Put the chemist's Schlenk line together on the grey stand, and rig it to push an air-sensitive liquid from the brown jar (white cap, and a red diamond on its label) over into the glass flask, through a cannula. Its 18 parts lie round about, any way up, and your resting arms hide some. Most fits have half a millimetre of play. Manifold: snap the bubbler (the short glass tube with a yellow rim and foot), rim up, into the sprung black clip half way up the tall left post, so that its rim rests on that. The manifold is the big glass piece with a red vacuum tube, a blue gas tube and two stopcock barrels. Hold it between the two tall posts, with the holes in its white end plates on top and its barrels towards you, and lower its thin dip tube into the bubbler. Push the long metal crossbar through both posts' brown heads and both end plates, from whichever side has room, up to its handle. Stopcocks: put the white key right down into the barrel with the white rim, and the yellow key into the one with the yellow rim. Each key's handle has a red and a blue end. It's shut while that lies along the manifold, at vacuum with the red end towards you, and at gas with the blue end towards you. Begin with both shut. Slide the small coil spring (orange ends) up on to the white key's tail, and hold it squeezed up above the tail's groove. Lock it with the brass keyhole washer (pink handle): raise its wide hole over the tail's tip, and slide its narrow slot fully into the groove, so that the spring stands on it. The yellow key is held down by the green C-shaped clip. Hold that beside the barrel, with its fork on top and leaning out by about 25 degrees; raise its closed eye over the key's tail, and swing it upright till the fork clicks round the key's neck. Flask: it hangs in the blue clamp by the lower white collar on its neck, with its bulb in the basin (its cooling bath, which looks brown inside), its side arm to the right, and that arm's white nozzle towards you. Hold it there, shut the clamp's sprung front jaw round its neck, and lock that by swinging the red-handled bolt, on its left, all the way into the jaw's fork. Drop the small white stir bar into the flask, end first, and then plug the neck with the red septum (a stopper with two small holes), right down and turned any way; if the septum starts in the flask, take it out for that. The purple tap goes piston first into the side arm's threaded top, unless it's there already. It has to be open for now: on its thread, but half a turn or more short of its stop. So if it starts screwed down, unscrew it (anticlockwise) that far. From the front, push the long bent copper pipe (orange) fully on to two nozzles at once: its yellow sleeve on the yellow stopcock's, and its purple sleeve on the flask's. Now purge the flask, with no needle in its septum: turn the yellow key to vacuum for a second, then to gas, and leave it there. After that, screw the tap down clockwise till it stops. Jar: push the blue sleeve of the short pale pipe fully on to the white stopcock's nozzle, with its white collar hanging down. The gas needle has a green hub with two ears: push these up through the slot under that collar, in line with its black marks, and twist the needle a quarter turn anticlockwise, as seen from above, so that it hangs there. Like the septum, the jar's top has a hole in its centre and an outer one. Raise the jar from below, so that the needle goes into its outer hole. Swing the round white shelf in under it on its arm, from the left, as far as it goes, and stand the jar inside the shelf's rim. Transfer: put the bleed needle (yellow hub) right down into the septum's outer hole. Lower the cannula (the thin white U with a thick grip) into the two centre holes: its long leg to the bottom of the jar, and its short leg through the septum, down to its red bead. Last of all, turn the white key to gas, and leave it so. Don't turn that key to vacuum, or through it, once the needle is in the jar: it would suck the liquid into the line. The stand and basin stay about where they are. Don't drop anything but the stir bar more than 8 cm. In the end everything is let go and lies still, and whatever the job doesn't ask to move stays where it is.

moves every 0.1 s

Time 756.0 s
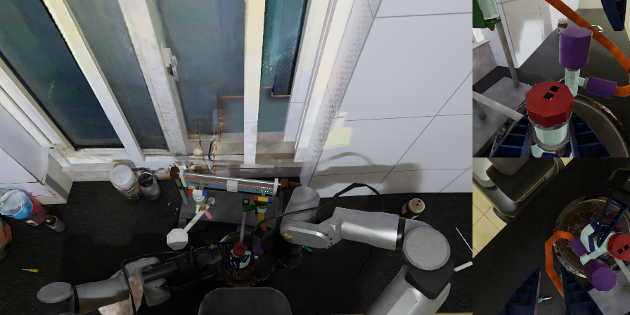C563 R521781308483597481425500566023e588690295 L500799322590526535536500407034e387745272

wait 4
L500500500500500500515
L500500500500500500515
L500500500500500500512
hold
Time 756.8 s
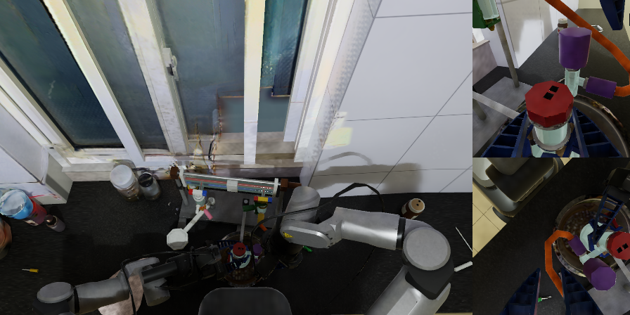C563 R521781308483597481425499566023e588690295 L500799322590526535536500407047e387745272

hold
hold
L489497496e493493496
L470492490e481477491
L464492489e479472490
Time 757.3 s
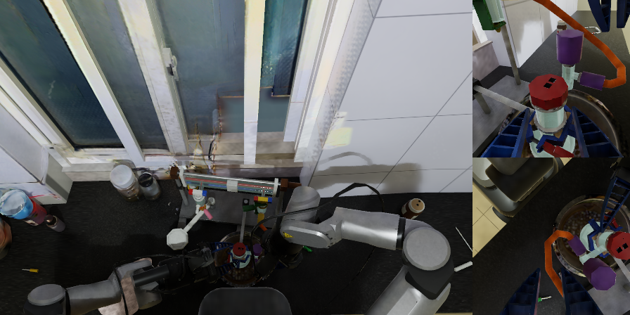C563 R521781308483597481425499566023e588690295 L495797320591525534536500407047e384741270

L480497494e489484495
L495499499
hold
hold
